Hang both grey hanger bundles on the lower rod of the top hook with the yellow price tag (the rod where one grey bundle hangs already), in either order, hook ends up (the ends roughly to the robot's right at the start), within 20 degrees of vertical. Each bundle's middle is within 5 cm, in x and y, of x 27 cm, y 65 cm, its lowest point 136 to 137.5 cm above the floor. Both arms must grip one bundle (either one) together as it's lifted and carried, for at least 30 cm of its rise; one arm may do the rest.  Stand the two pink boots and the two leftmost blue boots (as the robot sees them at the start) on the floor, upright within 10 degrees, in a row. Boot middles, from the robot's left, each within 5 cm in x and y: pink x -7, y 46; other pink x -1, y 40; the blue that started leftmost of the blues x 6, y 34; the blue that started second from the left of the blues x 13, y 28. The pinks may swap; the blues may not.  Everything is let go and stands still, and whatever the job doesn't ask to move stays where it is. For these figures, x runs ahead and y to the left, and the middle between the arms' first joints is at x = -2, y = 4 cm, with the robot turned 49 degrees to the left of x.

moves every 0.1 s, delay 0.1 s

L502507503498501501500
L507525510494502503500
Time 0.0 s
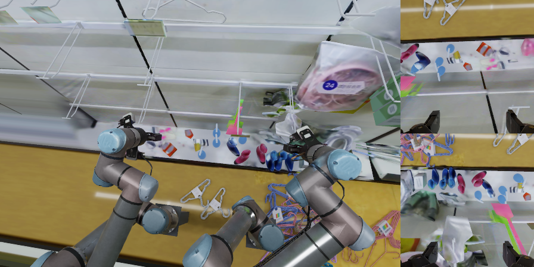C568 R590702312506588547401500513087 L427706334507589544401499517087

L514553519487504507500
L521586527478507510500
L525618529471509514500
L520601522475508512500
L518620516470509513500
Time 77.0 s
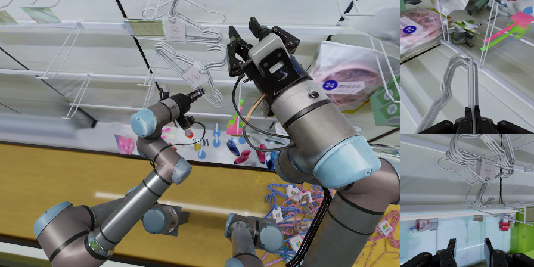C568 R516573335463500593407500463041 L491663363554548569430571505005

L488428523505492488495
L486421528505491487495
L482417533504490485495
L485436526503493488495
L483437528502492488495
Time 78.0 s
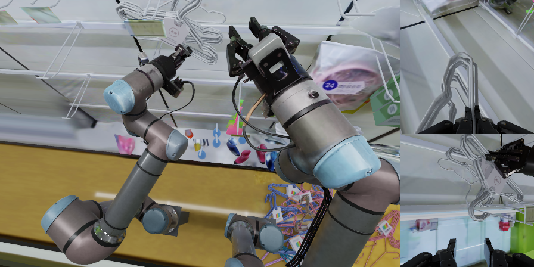C568 R516573335463500593407500463041 L483625377551531580448585501005

L498494504
L499497502
hold
hold
hold
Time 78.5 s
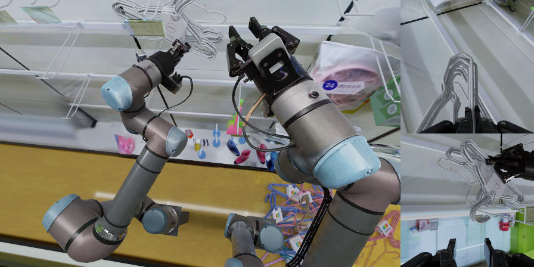C568 R516573335463500593407500463041 L482622379551530581449586500005

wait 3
L498502500
L496504501
L491507503
L487510504
L488508504
L486510504
L485511504
L488509504
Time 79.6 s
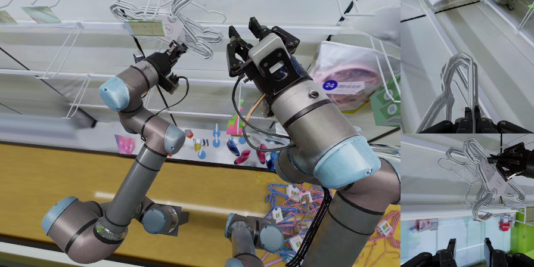C568 R516573335463500593407500463041 L479625380551530581449586500005

L492510504500500496495
L496510504499500492495
L502510503499499487495
L507509502498499484495
L511509502498499483495
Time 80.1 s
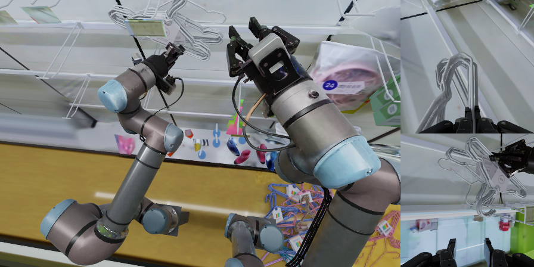C568 R516573335463500593407500463041 L477628381552527581456590499005

L510507501498499486495
L511505501498499486495
L512503501498499487495
L512502501498499487495
L512501501498499487495
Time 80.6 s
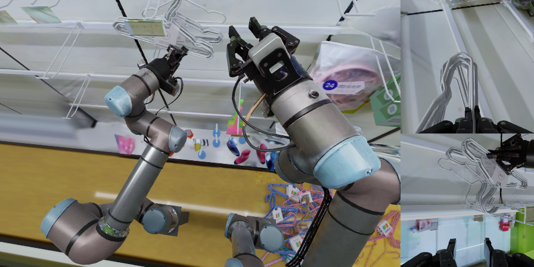C568 R516573335463500593407500463041 L480629382555520581470595496005

L510501501498499488495
L510501501499500489495
L509501501499500490495
L508501500499500491495
L508501500499500491495
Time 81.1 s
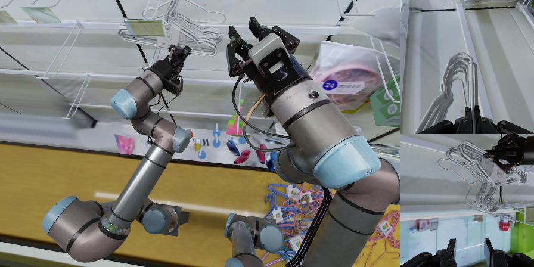C568 R516573335463500593407500463041 L483629382556515581481598495005

L507501500499499492495
L507501500499499493495
L506501500499499494495
L505501500499500494495
L505502500499500495495
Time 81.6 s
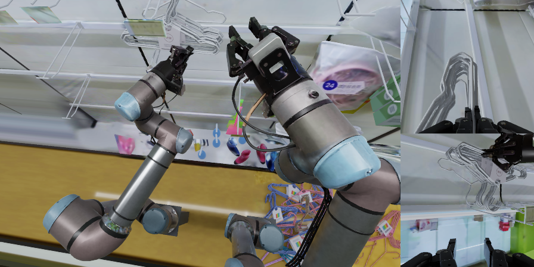C568 R516573335463500593407500463041 L485629382557511581489599494005

L504503500499500496495
L504504500499500496495
L504504500499500497495
L503505501499500497495
L503504501
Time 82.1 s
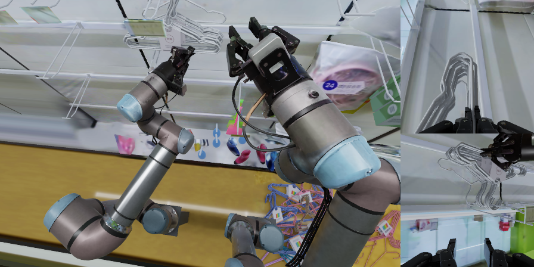C568 R516573335463500593407500463041 L486629382557510581494600493005

L502505500
L502505500
L501505500
L501504500
L500503500
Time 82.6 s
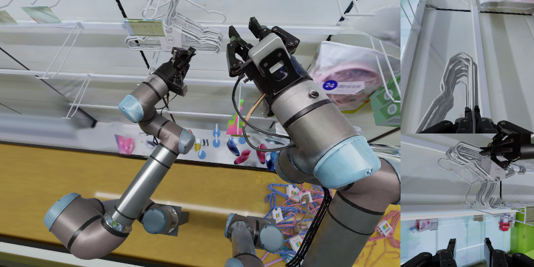C568 R516573335463500593407500463041 L486630382558509581495600492005

L500503500
L500502500
hold
hold
hold
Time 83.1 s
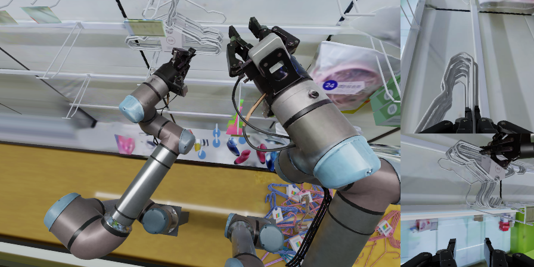C568 R516573335463500593407500463041 L486631382558509581495600492005

hold
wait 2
L500499500501500499530
L500499500501500499530
L500499500501500499530
L500500500500500500530
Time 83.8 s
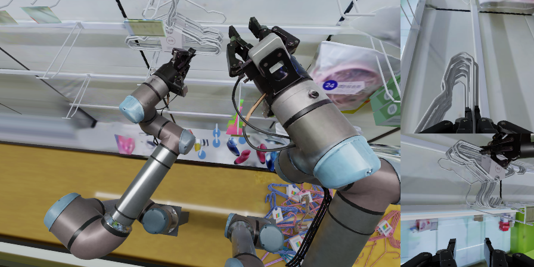C568 R516573335463500593407500463041 L486631382558508581495600493020

L501501500500500500515
hold
hold
hold
hold
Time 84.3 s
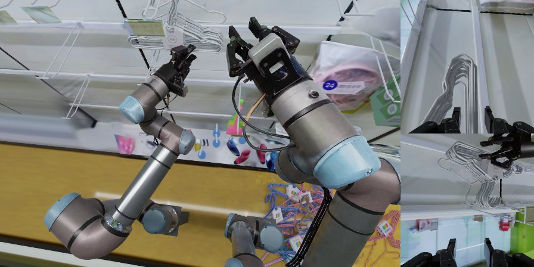C568 R516573335463500593407500463041 L486631382558508581496600493035

hold
hold
hold
hold
hold
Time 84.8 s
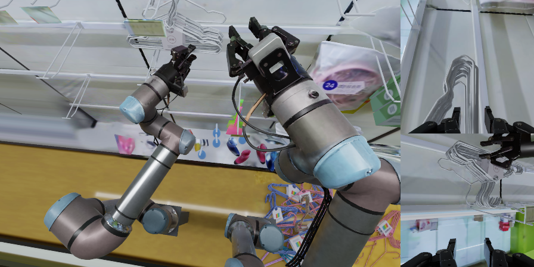C568 R516573335463500593407500463041 L486631382558509581495600493035

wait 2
L502498480
L502498443
L499499425
L498499433
L497501453
L497501473
L498500487
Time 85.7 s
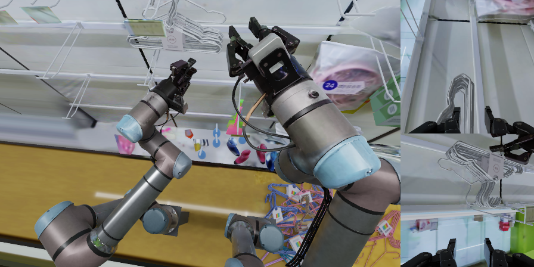C568 R516573335463500593407500463041 L486631366558509581495600493035

L499500494
L499499497
hold
hold
hold
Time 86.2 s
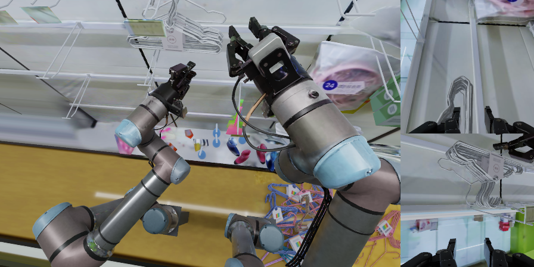C568 R516573335463500593407500463041 L486631363558508581495600493035

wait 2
L518513503498502505500
L564550504495510517500
L628604497491522534500
L620597495492521532500
L595578493494517525500
L629615471493527536500
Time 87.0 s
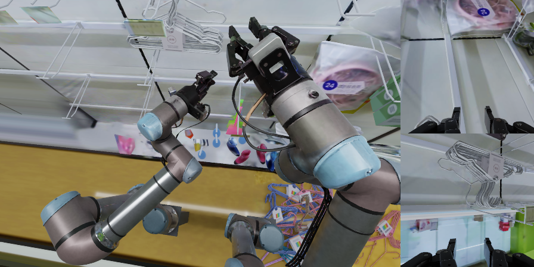C568 R516573335463500593407500463041 L511651363564528571472595489035

L601592473495522529500
L581574476496518523500
L615619445496529536500
L591597453497524529500
L573579459497520524500
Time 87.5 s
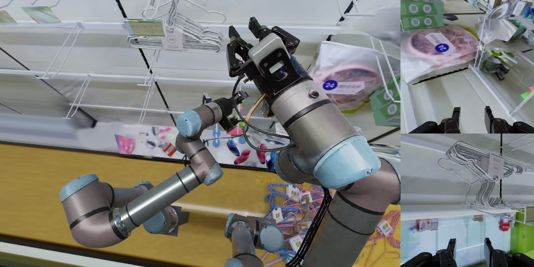C568 R516573335463500593407500463041 L541680354567551554442581495035

L595619426497531535500
L573595439498525528500
L558577449499520522500
L568606421499529530500
L551583436500523524500
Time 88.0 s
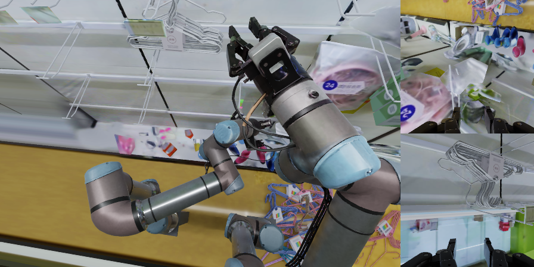C568 R516573335463500593407500463041 L563708337561570537422562510035

L557605414500530530500
L541580433500523523500
L534572438500522521500
L521548457500515514500
L513531472500510509500
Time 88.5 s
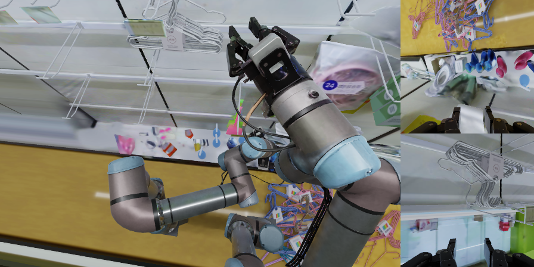C568 R516573335463500593407500463041 L576733316548585523414540532035

L507517484500505505500
L504508492500503502500
L502504496
L502501498
hold
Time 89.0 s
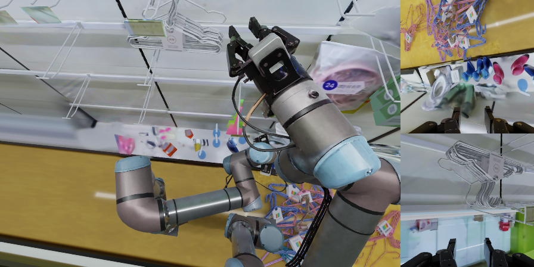C568 R516573335463500593407500463041 L578737312546587520414537536035

hold
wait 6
L499513504501501503500
L497547512503504510500
L491596522505509521500
L479647532507515532500
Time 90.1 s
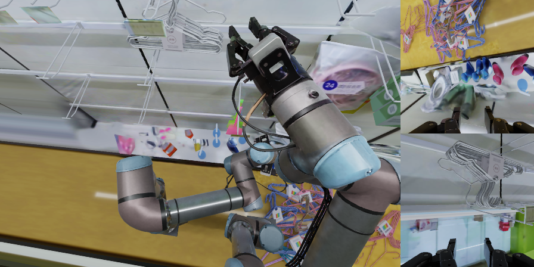C568 R516573335463500593407500463041 L578743313543588521414533538035

L479630528506513528500
L481599520504511522500
L468618522504514526500
L452644524503518533500
L456624521502516528500
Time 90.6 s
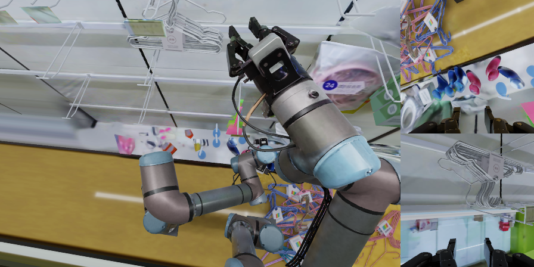C568 R516573335463500593407500463041 L572780321520596522414506551035

L464594515501512522500
L454600514500513524500
L447602512499514525500
L448596511498514523500
L459572507498511518500
